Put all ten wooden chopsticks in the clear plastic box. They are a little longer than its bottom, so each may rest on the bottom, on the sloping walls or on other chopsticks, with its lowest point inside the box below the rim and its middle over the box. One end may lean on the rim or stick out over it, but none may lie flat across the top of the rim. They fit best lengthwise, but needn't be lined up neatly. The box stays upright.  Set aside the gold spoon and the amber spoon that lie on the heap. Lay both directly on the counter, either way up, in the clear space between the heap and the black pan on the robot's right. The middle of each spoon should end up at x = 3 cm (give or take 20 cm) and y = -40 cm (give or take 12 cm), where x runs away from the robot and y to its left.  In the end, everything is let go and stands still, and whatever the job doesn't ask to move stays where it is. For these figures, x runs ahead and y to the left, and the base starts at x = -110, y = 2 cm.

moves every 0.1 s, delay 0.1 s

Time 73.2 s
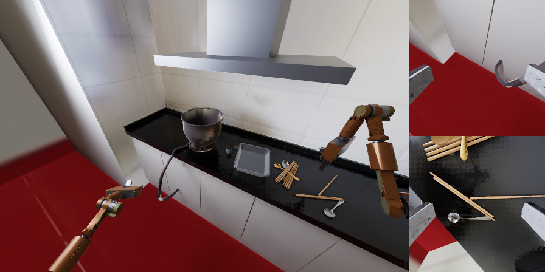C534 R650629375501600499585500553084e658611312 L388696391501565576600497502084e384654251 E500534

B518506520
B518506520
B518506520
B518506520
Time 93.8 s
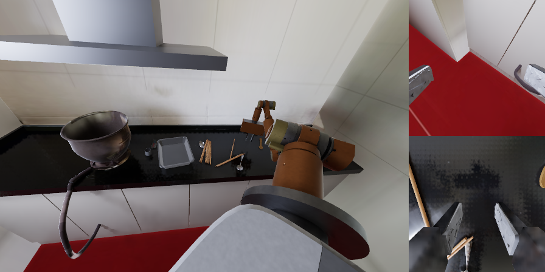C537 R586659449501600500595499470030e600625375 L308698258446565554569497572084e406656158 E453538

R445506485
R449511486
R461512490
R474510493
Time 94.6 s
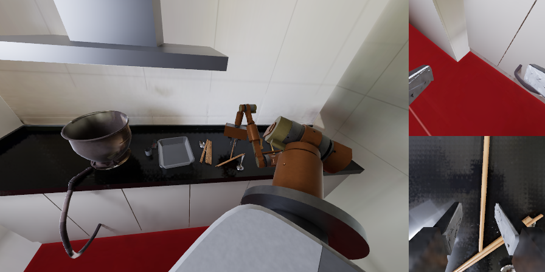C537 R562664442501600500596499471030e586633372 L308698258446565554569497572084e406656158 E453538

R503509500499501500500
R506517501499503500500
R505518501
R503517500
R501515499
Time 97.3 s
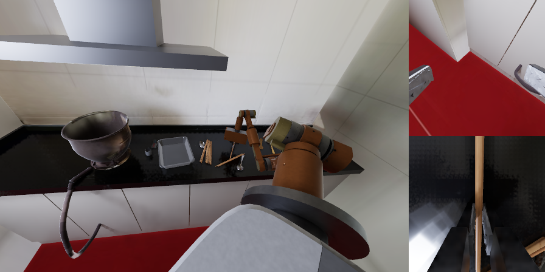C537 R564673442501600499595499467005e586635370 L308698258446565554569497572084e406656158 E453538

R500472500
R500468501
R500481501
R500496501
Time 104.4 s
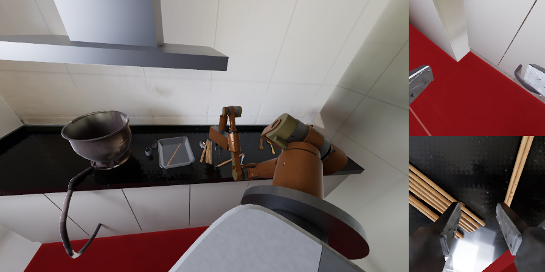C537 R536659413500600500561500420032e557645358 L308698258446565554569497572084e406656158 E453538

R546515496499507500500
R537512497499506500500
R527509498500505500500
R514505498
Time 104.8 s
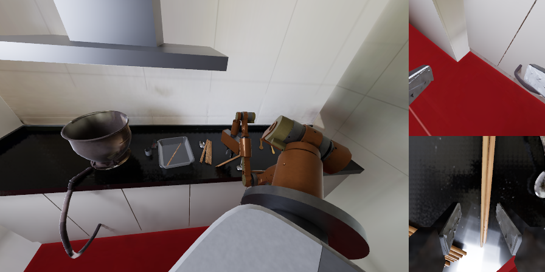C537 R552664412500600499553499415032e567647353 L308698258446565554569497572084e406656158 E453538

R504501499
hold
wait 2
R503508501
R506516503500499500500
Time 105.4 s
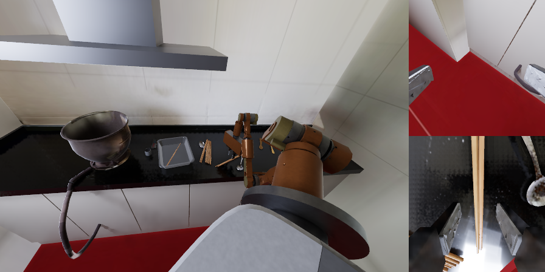C537 R554665412500600500552500415032e568648351 L308698258446565554569497573084e406656158 E453538

R506518502
R504518501
R501515500
R500513500
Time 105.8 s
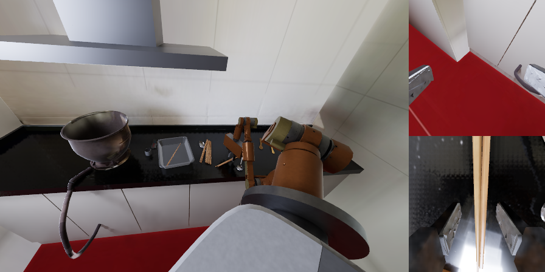C537 R555672413500600500553500415032e569649347 L308698258446565554569497572084e406656158 E453538

R500507500500499500495
R500502499500499500495
R501501500500500500494
R500500501500500500494
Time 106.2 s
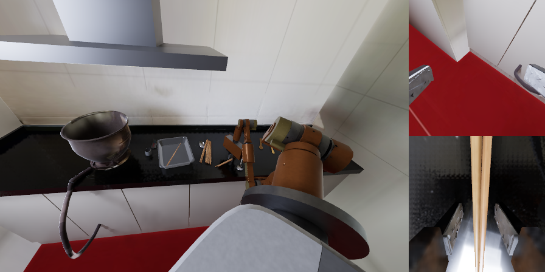C537 R556674413500600500553500415027e569650346 L308698258446565554569497572084e406656158 E453538

R500500500500500500494
R500501500500500500494
R500501501500500500494
R500500501500500500494
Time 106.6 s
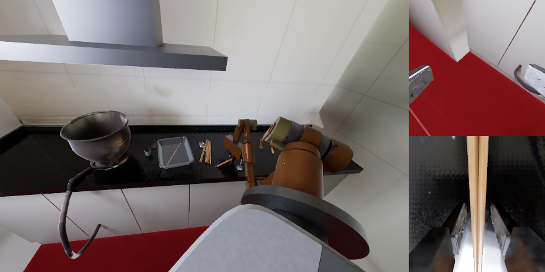C537 R556674412500600499553499415020e570650346 L308698258446565554569497572084e406656158 E453538

R500500500500500500494
R500500501500500500494
R500500501500500500494
R500500501501500500495
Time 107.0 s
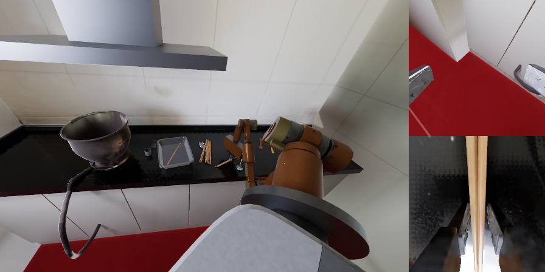C537 R556674412500600499553499415013e570650346 L308698258446565554569497572084e406656158 E453538

R500500501500500500495
R499501500500500500495
R500500500500500500495
R500500500500500500507
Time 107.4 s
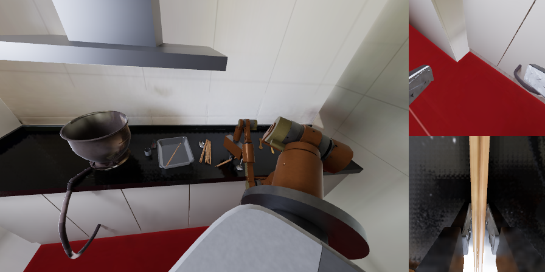C537 R556674413500600500553500415011e569650346 L308698258446565554569497572084e406656158 E453538

hold
hold
hold
hold
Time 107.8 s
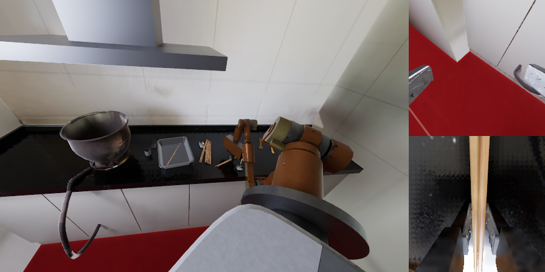C537 R556674413500600500553500415011e569650347 L308698258446565554569497572084e406656158 E453538

hold
R500489500
R500478500
R500471500
R500467501
R500481501
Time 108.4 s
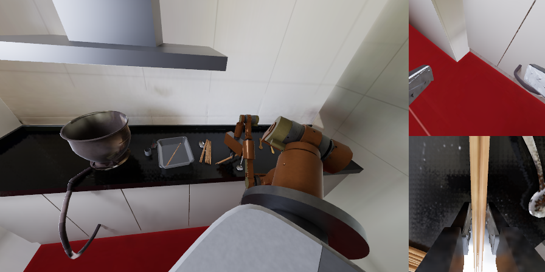C537 R556663412500600499553499415011e569648351 L308698258446565554569497572084e406656158 E453538

R499495501
hold
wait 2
R491498505500496500500
R481496510500492500500
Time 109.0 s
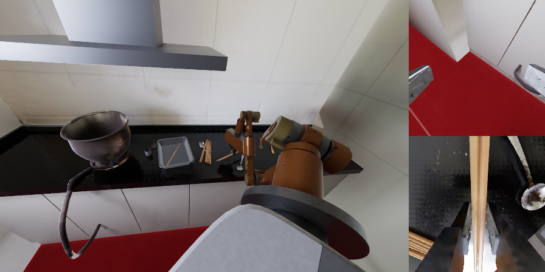C537 R554662413500600499555499417011e568646356 L308698258446565554569497572084e406656158 E453538

R468493515500490500500
R460492519500489499500
R453492519501487500500
R449492516501487500500
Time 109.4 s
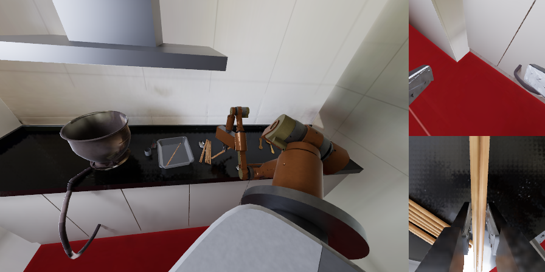C537 R538659420500600500569500428011e559643363 L308698258446565554569497573084e406656158 E453538

R446493511500487500500
R446494508500486500500
R445496504500485500500
R445499499500485500500
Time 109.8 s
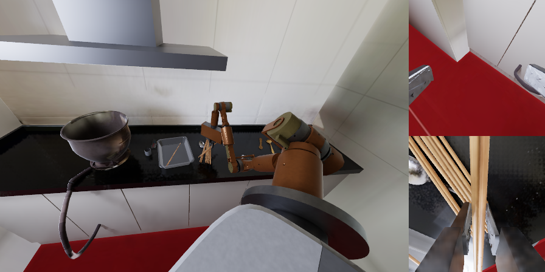C537 R515656425501600500583499444011e546638368 L308698258446565554569497573084e406656158 E453538

R445499496500488500500
R445499495500490500500
R445500495500491501500
R445500494500491501500
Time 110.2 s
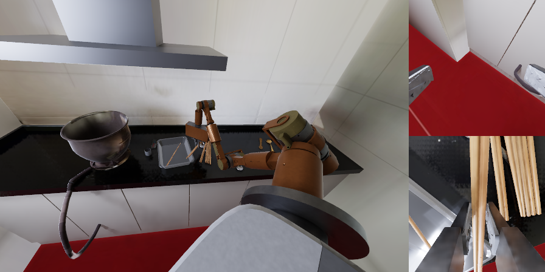C537 R491657423500600500591500458011e532634369 L308698258446565554569497573084e406656158 E453538

R445500494500491500500
R445500494500491500500
R451500495500492500500
R456499495500493500500
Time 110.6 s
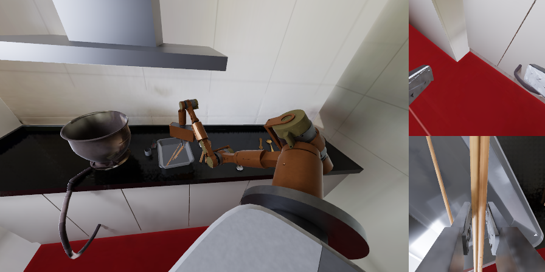C537 R469657421500600500595500470011e518628368 L308698258446565554569497573084e406656158 E453538

R467499496500494500500
R477500498500496500500
R488500499
R497500499
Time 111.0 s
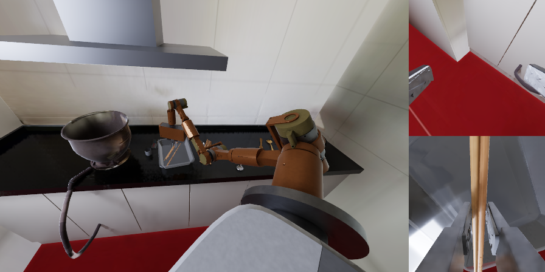C537 R458657420500600501597500476011e511624368 L308698258446565554569497573084e406656158 E453538

hold
hold
R502510500
R505521501500502500500
R504525500
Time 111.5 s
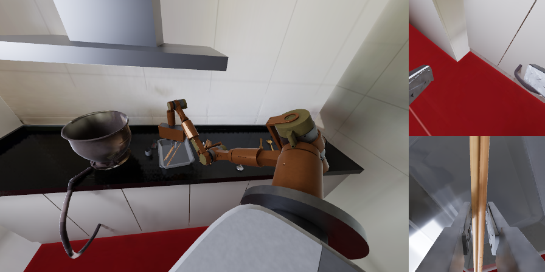C537 R459661421500600501597500475011e512625367 L308698258446565554569497573084e406656158 E453538

R501526500
R500522500
R501517499
R500509499500500500522
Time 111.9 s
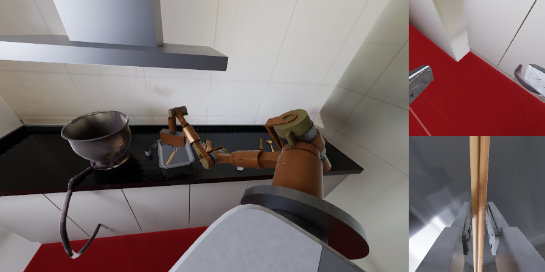C537 R459670421501600501597500475011e514628365 L308698258446565554569497573084e406656158 E453538

R500502500500500500522
R500501500500500500506
hold
hold
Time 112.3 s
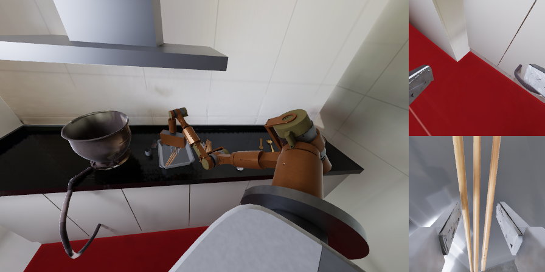C537 R459671421501600501597500475033e514629364 L308698258446565554569497573084e406656158 E453538

hold
hold
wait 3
R500486500
R500472500
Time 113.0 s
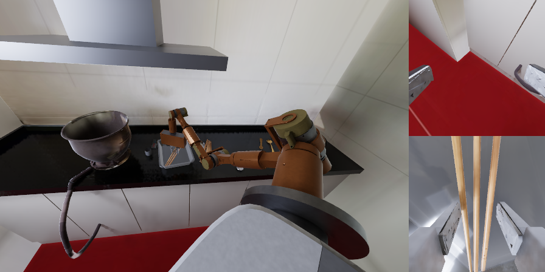C537 R460669420501600500597499475033e515628365 L308698258446565554569497573084e406656158 E453538

R516464502
R532460502
R548476504500499500495
R560494504500498500495
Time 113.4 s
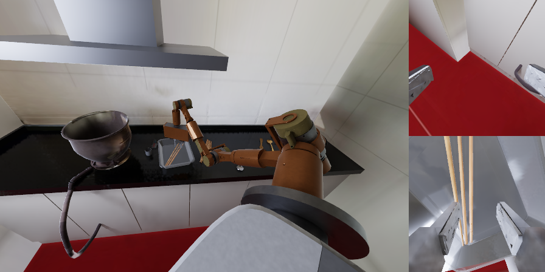C537 R471654420499600501597501476030e520629368 L308698258446565554569497573084e406656158 E453538

R563503504500499500494
R564508504500499499494
R556521503500499499494
R549532502500500500495
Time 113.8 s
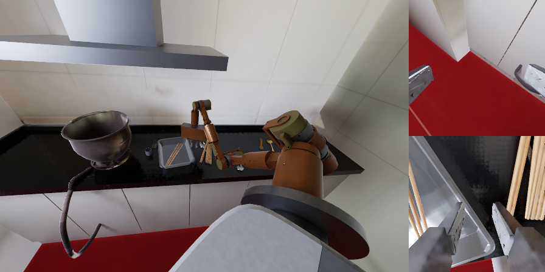C537 R498658422500600501597500477022e537636368 L308698258446565554569497572084e406656158 E453538

R535529501
R522522500
R510511500
R503503500
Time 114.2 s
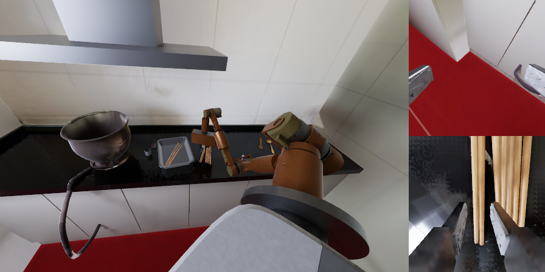C537 R509668422501600500597499477021e548641365 L308698258446565554569497572084e406656158 E453538

hold
hold
R497500499
R493500498
R495505500
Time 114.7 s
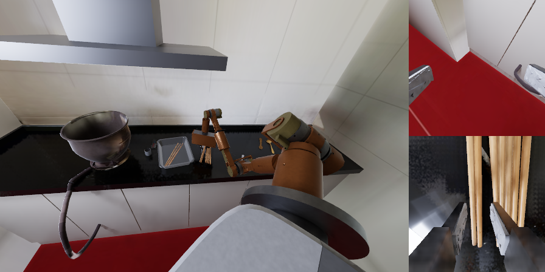C537 R507668422500600500597500478021e548641364 L308698258446565554569497573084e406656158 E453538

R499509500
R501510500
R500511500
R500511500
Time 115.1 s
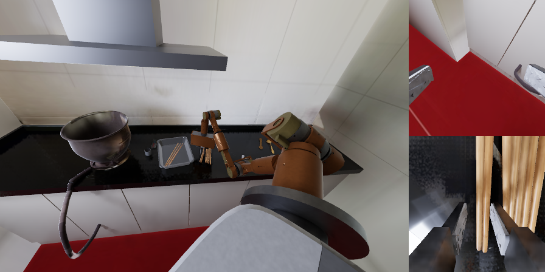C537 R506672422500600501598500478021e548642363 L308698258446565554569497573084e406656158 E453538

R501510500
R500505500500500500495
R500503500500500499495
R503505497499500498494
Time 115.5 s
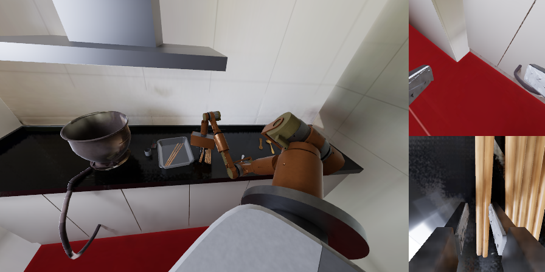C537 R505672423499600502597501478017e548642363 L308698258446565554569497573084e406656158 E453538

R503503497499500499494
R501502499499500500495
R500503499499500500495
R501502499500500499495
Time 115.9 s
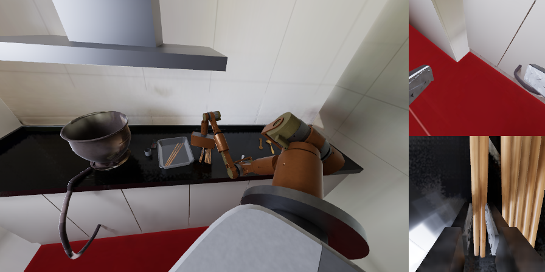C537 R506672423500600501597500477010e548642363 L308698258446565554569497573084e406656158 E453538

R500503498500500500495
R500501499500500500495
R501502500499500499495
R501502500
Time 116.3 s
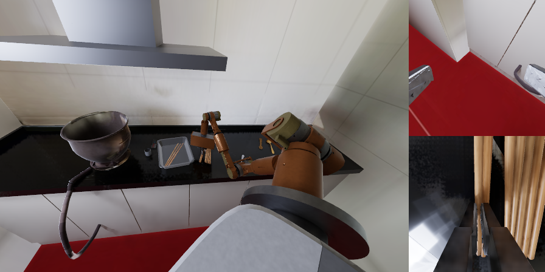C537 R505672423499600501598501478000e548642363 L308698258446565554569497573084e406656158 E453538

R501502499
R501502499
R501502500
R501502499500500500507
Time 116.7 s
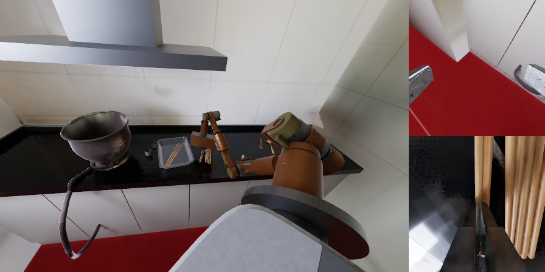C537 R506672423499600501598501478000e548642363 L308698258446565554569497573084e406656158 E453538

R501502499
R501502499
R501502499
R501502500
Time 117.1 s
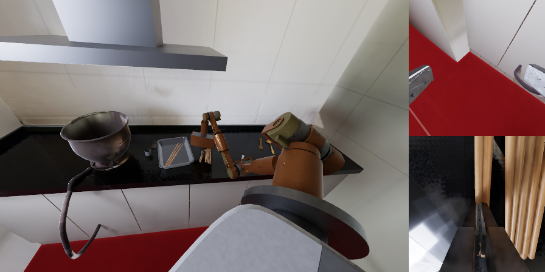C537 R506672423499600502598501478000e548642363 L308698258446565554569497573084e406656158 E453538

R501502500
R501502499
R501502499
R500499499499501499490
R501495499
R501497499500500500524
R501499500500500500524
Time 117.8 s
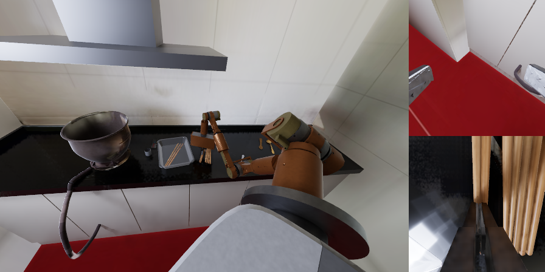C537 R506671422500600500597500477014e547642363 L308698258446565554569497573084e406656158 E453538

R501500500500500500510
hold
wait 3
R500501498
R499501496
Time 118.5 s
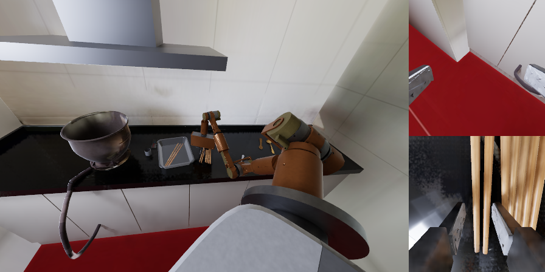C537 R506671422500600500597500477024e547642363 L308698258446565554569497573084e406656158 E453538

R499501495
R500501495
R500501495
R500503497
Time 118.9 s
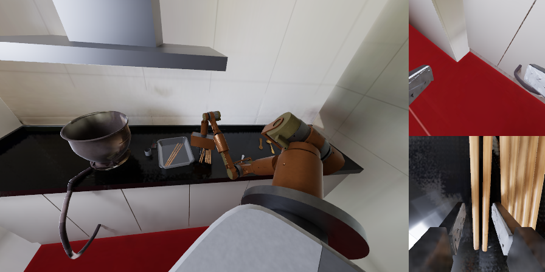C537 R506671420500600500597500477024e548643362 L308698258446565554569497573084e406656158 E453538

R501505499
R501505500
R500505500
R500505500
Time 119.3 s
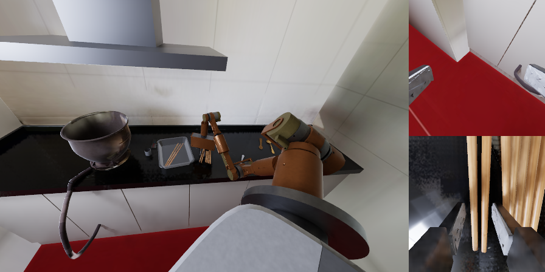C537 R506673420500600500597500477024e548643361 L308698258446565554569497573084e406656158 E453538

R500505500
R500505500
R500503499
hold
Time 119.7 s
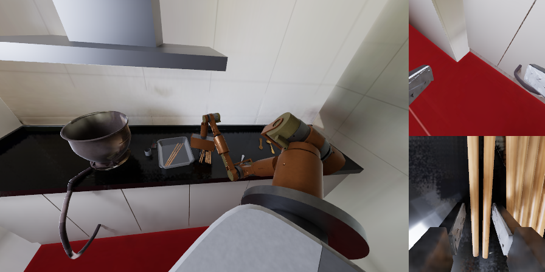C537 R506674420500600500597500477024e548644360 L308698258446565554569497573084e406656158 E453538

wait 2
R501500500500500500495
R500500500500500500495
R500501500500500500493
R500500500500500500493
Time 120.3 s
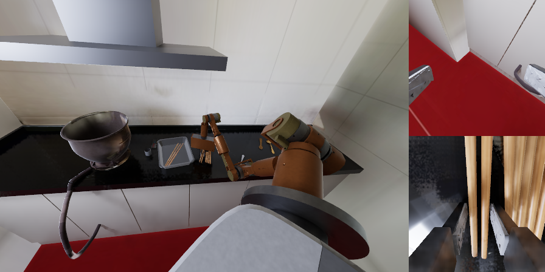C537 R507674420501600501597500477017e548644360 L308698258446565554569497573084e406656158 E453538

R500500500500500500493
R500501500499500500494
R500501500499500500495
R500500500500500500495
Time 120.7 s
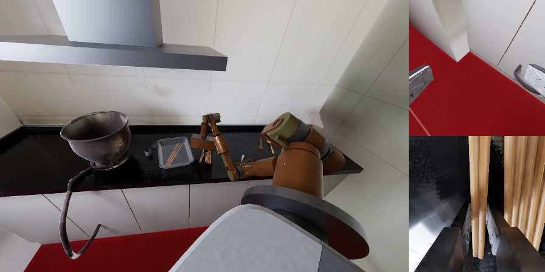C537 R506674420501600500597499477011e548644360 L308698258446565554569497573084e406656158 E453538

R500501500500500500495
R500501500500500500506
R500490500
R500479500
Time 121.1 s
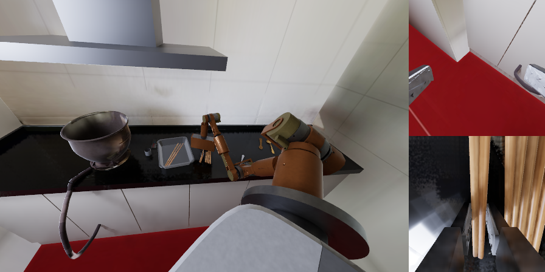C537 R507673419501600499597499477011e548643361 L308698258446565554569497573084e406656158 E453538

R500472500
R500468501
R499481501
R500496500
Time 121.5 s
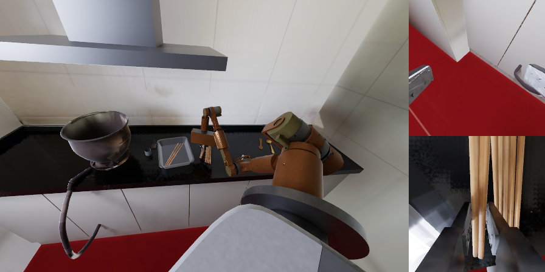C537 R506661420500600500597500477011e546641365 L308698258446565554569497573084e406656158 E453538

hold
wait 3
R491493498
R482485495
R467487491
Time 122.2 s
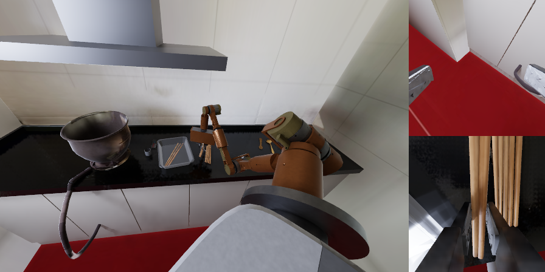C537 R503659418500600500597500477011e541639366 L308698258446565554569497573084e406656158 E453538

R455491487
R449495485
R446499485
R445501484
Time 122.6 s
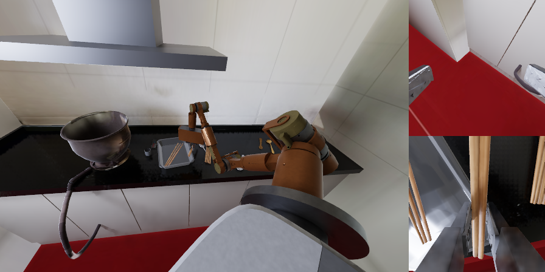C537 R482656413500600500597500477011e527635364 L308698258446565554569497573084e406656158 E453538

R445501483
R449501484500500500500
R454500486
R466500491
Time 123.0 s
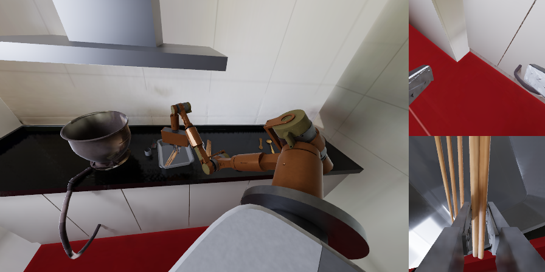C537 R461657406500600500597500476011e513631360 L308698258446565554569497573084e406656158 E453538

R476501493
R488500496
R497500499
hold
